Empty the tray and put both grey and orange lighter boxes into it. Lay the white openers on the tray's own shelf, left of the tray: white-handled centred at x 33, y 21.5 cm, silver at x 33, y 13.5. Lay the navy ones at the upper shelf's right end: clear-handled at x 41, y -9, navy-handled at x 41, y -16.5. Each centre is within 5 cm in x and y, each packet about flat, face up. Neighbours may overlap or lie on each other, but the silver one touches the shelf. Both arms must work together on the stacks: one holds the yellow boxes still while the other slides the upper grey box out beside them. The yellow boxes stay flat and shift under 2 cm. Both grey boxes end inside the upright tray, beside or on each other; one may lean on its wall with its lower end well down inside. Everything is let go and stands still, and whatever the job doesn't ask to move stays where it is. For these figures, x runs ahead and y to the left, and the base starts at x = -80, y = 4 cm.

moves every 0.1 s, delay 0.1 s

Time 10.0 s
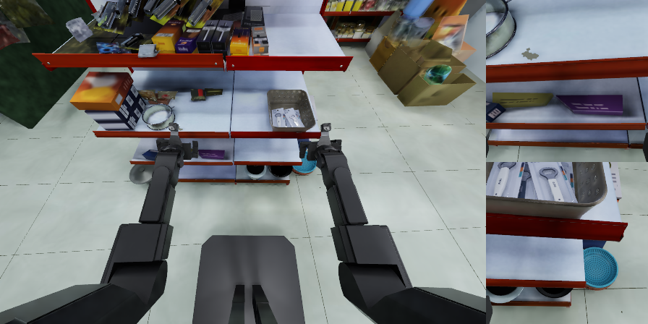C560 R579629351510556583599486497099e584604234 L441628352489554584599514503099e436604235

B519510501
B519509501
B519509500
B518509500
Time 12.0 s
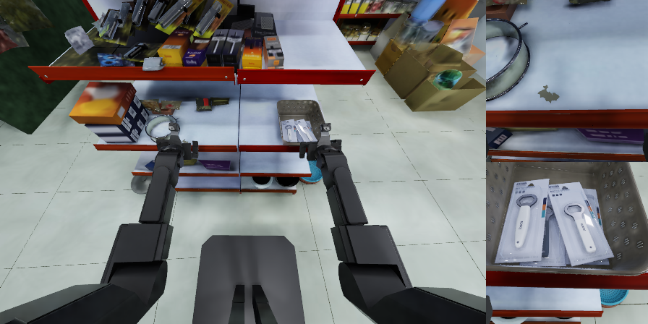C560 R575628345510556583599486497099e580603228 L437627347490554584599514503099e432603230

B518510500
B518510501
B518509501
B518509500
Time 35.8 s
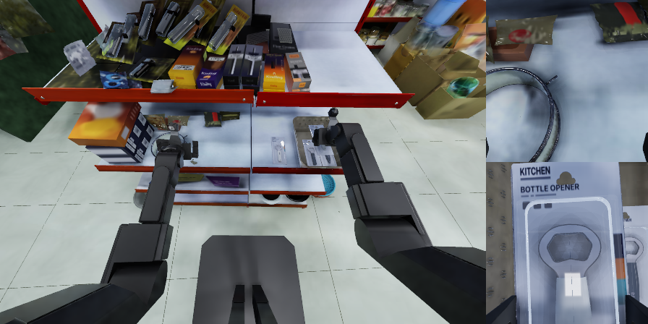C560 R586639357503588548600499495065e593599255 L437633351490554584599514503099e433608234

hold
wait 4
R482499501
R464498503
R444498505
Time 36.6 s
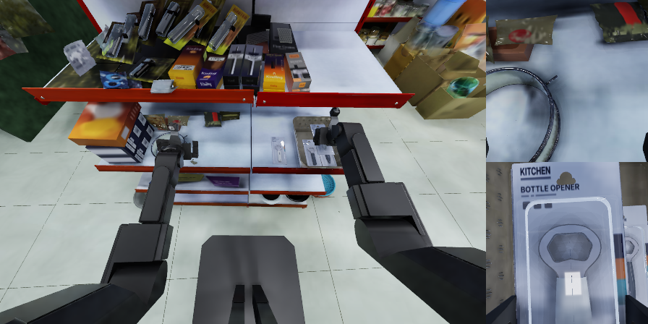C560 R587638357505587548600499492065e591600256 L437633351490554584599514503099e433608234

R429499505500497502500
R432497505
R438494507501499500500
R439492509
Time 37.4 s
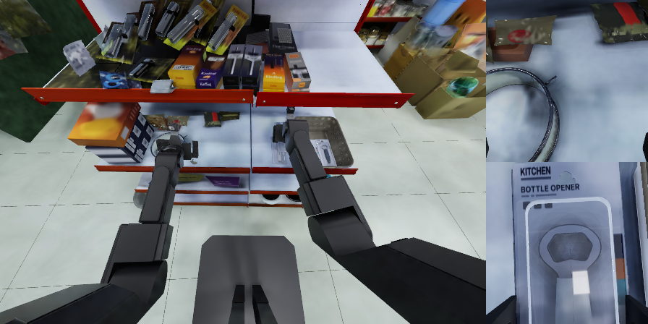C560 R543637360504587549600500491065e565604263 L437633351490554584599514503099e433608234

R444519505
R462535501e482492514
R478546499e492492514
R494551498497499497500
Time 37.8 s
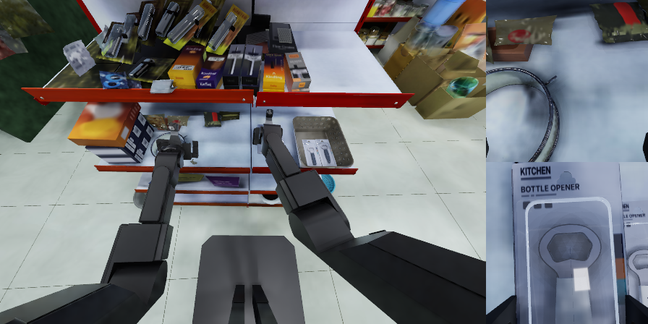C560 R525646362502586551600502492065e554602267 L437633351489554584599514503099e433608234

R500552497496500498500
R498537497496500499500
R494522497497500500500
R490506500e498494509
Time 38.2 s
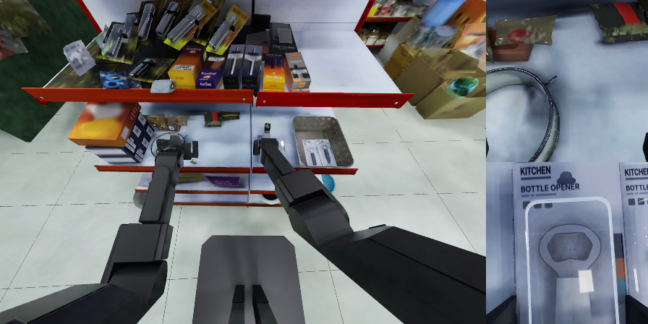C560 R527663361506587549600498491065e554600270 L437633351490554584599514503099e433608234

R490499502e500495508
R495496505501497498500
R498498503
R498499502
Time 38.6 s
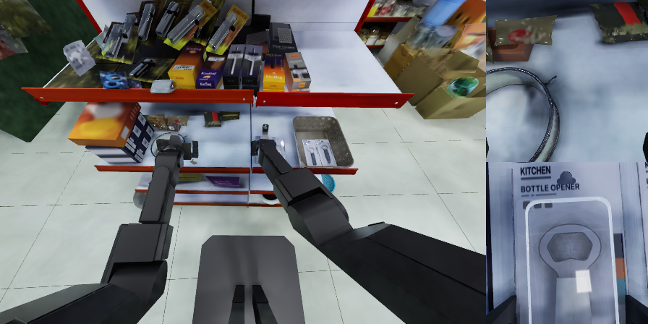C560 R525664361503587548600501491065e553600271 L437633351490554584599514503099e433608234

R499499502
R498498502
R498497502
R498498501
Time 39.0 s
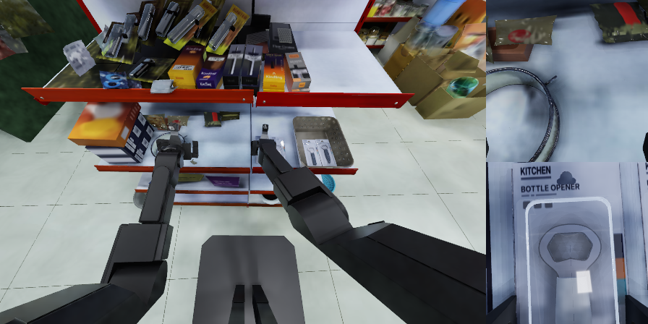C560 R525664361504587548600501492065e553599272 L437633351490554584599514503099e433608234

hold
hold
hold
R500500500500500499514
R500499500500500499514
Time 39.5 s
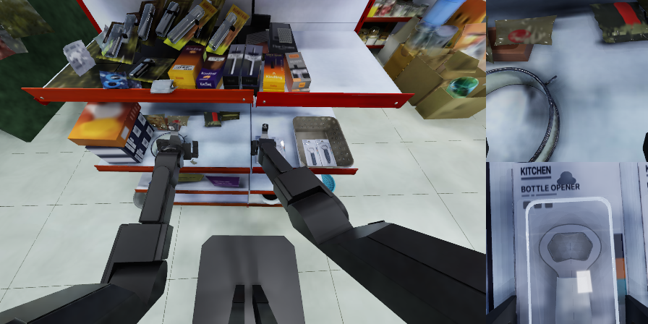C560 R525664362504587548600500492067e553599272 L437633351490554584599514503099e433608234

R500500500500500500509
hold
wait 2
R500481499
R500461499
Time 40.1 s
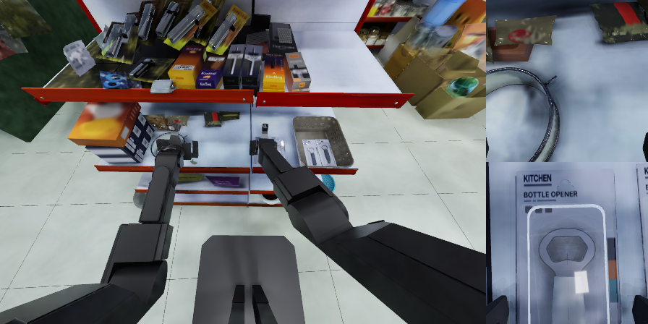C560 R525664361505588547600499492078e554599272 L437633351490554584599514503099e433608234

R504438505504499501500
R514432506505499501500
R538447505506499500500
R554464501506499500500e552501490
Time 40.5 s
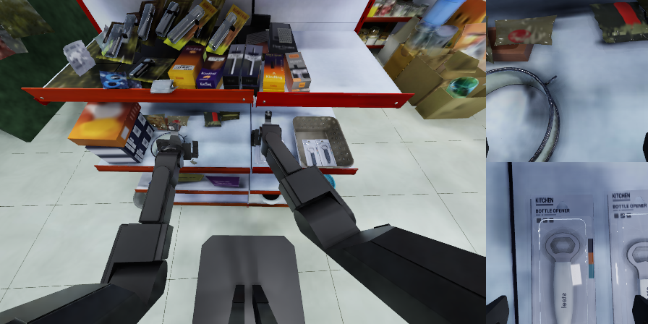C560 R526646361504589545600500493078e557600270 L437633351490554584599514503099e433608234

R568486495504500500500e557501484
R573496495504499498500
R567500493502499501500
R567498495502499501500
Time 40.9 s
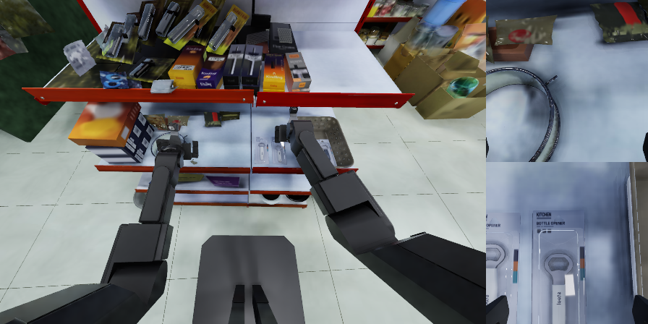C560 R549638361503586551600499496078e577600265 L437633351490554584599514503099e433608234

R571497496503500500500
R571499495
R557521493501501499500
R545541495501501499500
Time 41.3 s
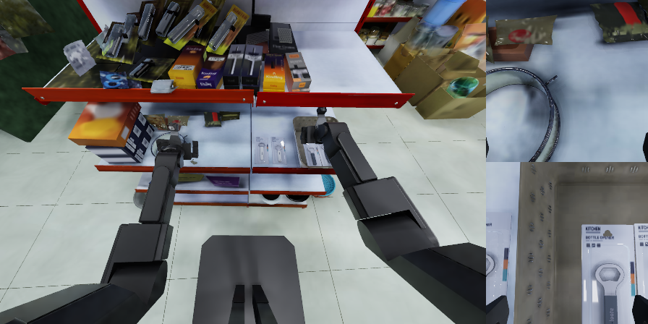C560 R578637360501583555600499499078e595597258 L437633351490554584599514503099e433608234

R523560489497501501500
R511563487495502501500
R502540490495501501500
R495518493496501502500
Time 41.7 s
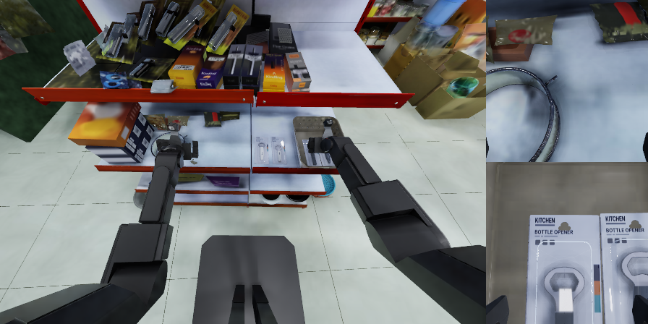C560 R588655359503583556600498497078e598596257 L437633351490554584599514503099e433608234

R494500501
R495497502
R495497502
R495497502
R495498502
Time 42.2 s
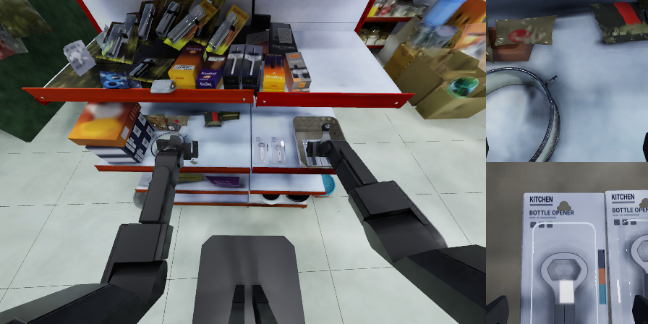C560 R588658357503584554600499497078e597596257 L437633351490554584599514503099e433608234

R497497502
R498498501
hold
hold
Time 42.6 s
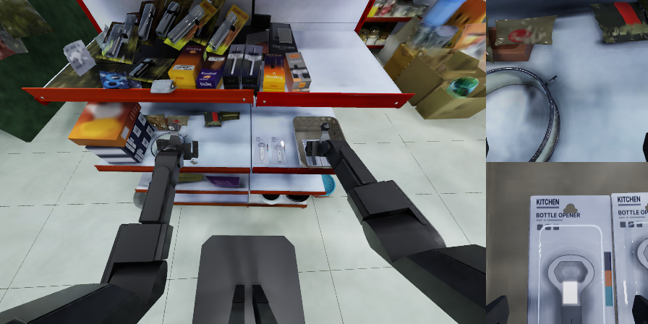C560 R587657358502584554600500497078e597596257 L437633351490554584599514503099e433608234

hold
R500506497500500500477
R500513495500500500477
R501518493499500500488
R502520492
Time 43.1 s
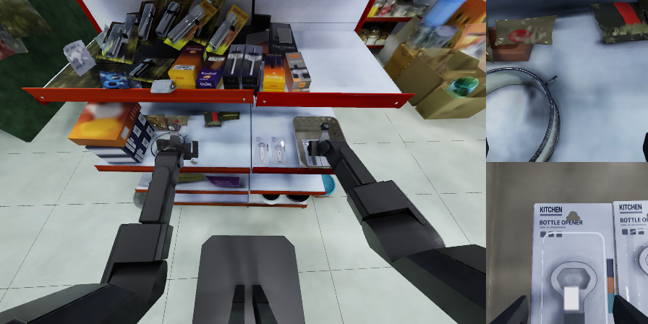C560 R586658359501582557600500498053e597597257 L437633351490554584599514503099e433608234

R499515493497500499500
R494511494497500499500
R489507496
R488505496
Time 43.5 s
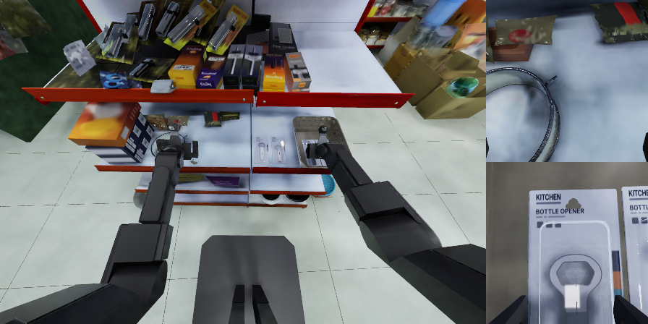C560 R585661358501583556600501497054e595597258 L437633351490554584599514503099e433608234

R492494496
R497483496
R501490498
R504504498
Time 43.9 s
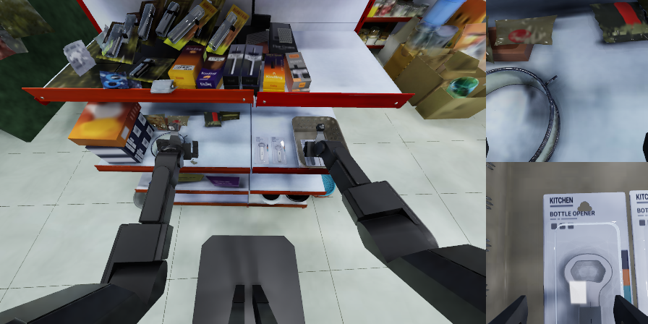C560 R581657358500584555600501498054e594598258 L437633351490554584599514503099e433608234

R507511494
R508510493497501498500
R507506495
R506506495
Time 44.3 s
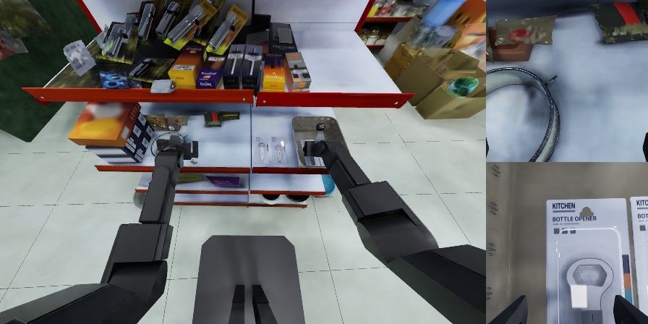C560 R581658358500583556600501498054e594598257 L437633351490554584599514503099e433608234

R507506495
R507506495
R505504496
R502503497
R502502497
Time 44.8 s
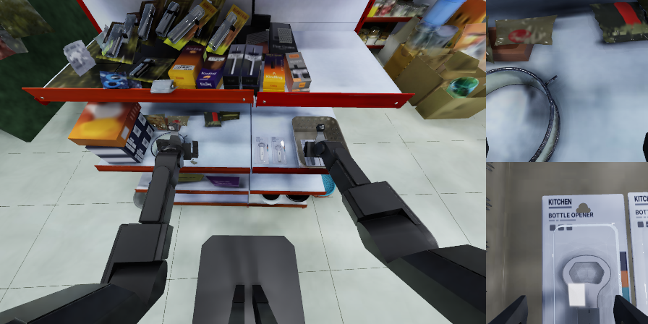C560 R582659358501584555600500498054e594598257 L437633351490554584599514503099e433608234

R502502498
R502501498
hold
hold
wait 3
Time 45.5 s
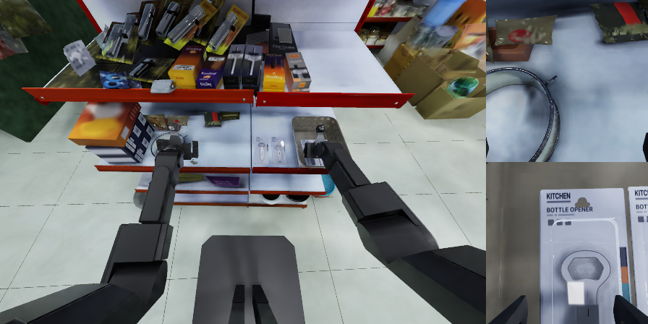C560 R582659357501584554600500498054e594598257 L437633351490554584599514503099e433608234

hold
hold
hold
R505499499500500500525
R510499497500500500525
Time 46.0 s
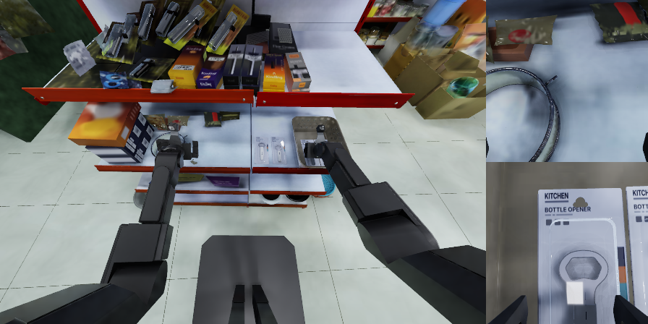C560 R583659357501584554600500497054e595598257 L437633351490554584599514503099e433608234

R509502497500500500514
R504504499
R498506501
R498509501
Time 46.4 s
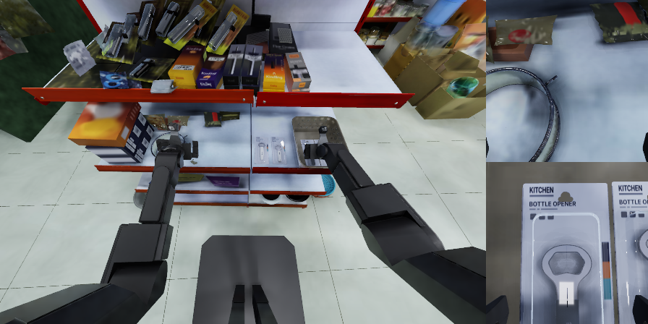C560 R586660356502584555600498498078e596597256 L437633351490554584599514503099e433608234

R497509501
R497507501
R496508499
R495509497
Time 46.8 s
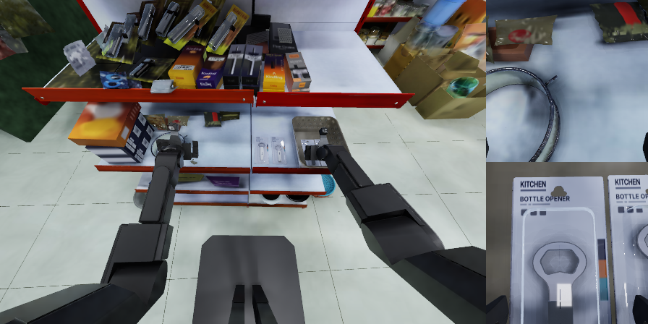C560 R587662356503583555600498498078e596597256 L437633351490554584599514503099e433608234

R494508497
R494508497
R494508497
R494507497
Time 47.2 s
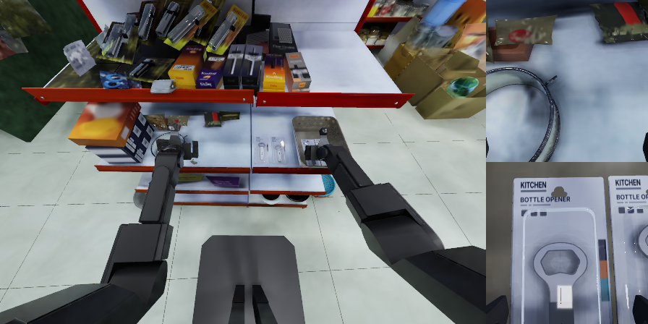C560 R587662356503583556600498498078e596597257 L437633351490554584599514503099e433608234

R494507497
R494507497
R494507497
R494507497
R494497497
R496486497
R496475501
R496468507503499502500
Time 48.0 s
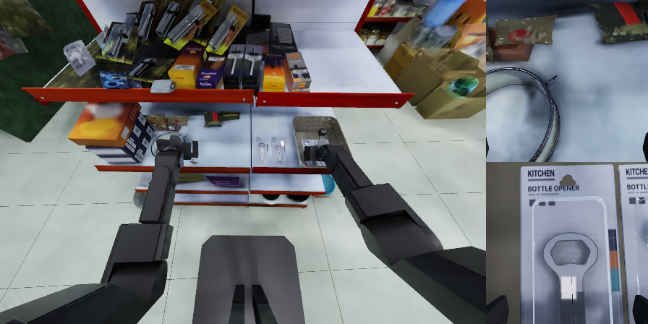C560 R586663355503585552600498498078e596597256 L437633351490554584599514503099e433608234

R499479510504498501500
R502494510504499501500
R502501505
R501500504
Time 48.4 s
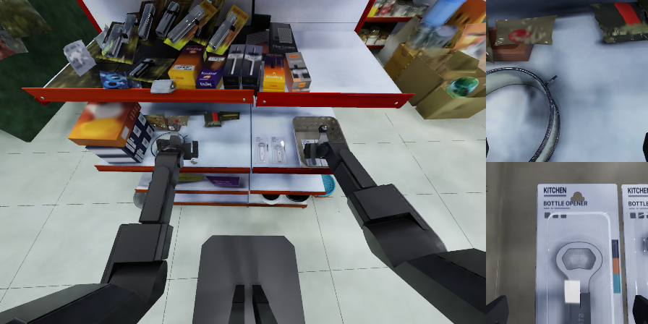C560 R585658355501584554600499500078e597597255 L437633351490554584599514503099e433608234

R498494506
R498493506
R499493506
R499493506
R498494505
